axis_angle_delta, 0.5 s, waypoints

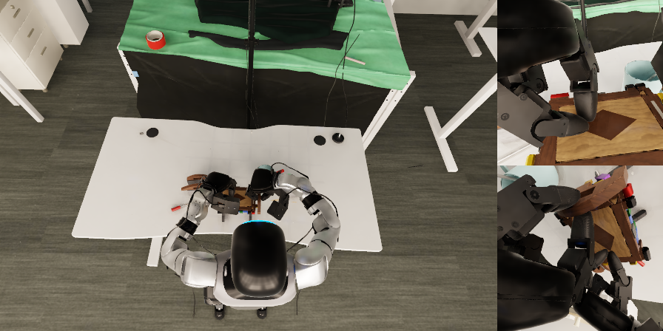R 288 -28 160, 0 3 -100, 3 100 3, 10, tips 4 74 128, 3 92 123, -44 44 62. L 302 81 138, -2 -20 -98, -81 58 -10, 0, tips 19 -79 125, 19 -80 127, -33 -36 59. Camera -133 37 1129, 50 -3 -87, -1 -100 2

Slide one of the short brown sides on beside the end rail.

right position: -0.1 0.3 -0.5; rotation: 0.69 0.61 0.40 0.7; gripper: 0.0; index: 0.0 0.0 0.0
left position: -0.6 0.2 -1.2; rotation: 0.50 0.87 -0.02 2.2; thumb: 0.0 -0.1 0.0; index: 0.0 -0.1 0.0
